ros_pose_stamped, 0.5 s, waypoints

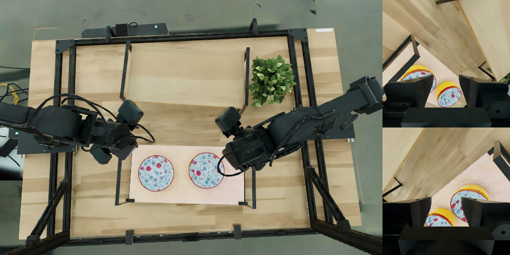R -66 -135 229, 17 39 -91, -72 -58 -38, 44. L -35 155 234, 12 -40 -91, 66 -65 38, 44. Camera -185 -20 1029, 19 0 -98, -5 -100 -1
right_pose: {position: {x: -0.0661, y: -0.1345, z: 0.2286}, orientation: {x: -0.889, y: 0.403, z: 0.002, w: 0.216}}
right_gripper: {position: 0.0442}
left_pose: {position: {x: -0.0347, y: 0.1545, z: 0.2339}, orientation: {x: 0.908, y: 0.361, z: -0.016, w: 0.214}}
left_gripper: {position: 0.0437}

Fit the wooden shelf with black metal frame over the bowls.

right_pose: {position: {x: -0.0373, y: -0.1481, z: 0.2379}, orientation: {x: -0.904, y: 0.367, z: 0.003, w: 0.220}}
right_gripper: {position: 0.0438}
left_pose: {position: {x: -0.0047, y: 0.1642, z: 0.2384}, orientation: {x: 0.923, y: 0.317, z: -0.022, w: 0.218}}
left_gripper: {position: 0.0444}
